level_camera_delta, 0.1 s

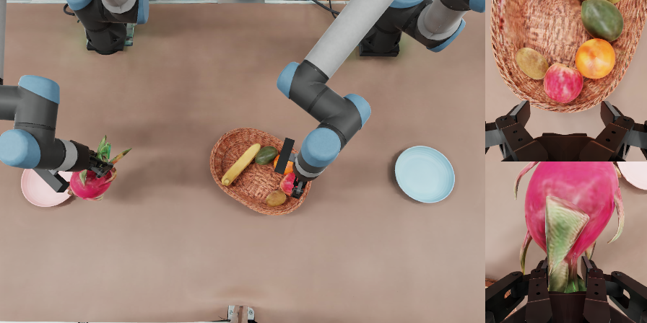R -410 882 265, 17 97 20, -76 0 65, 36. L 162 929 228, 0 100 1, 34 -1 94, 85. Camera 1084, -1 96 29, 100 1 0

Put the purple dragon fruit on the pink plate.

R389509503500492500465 L498500499500500500500
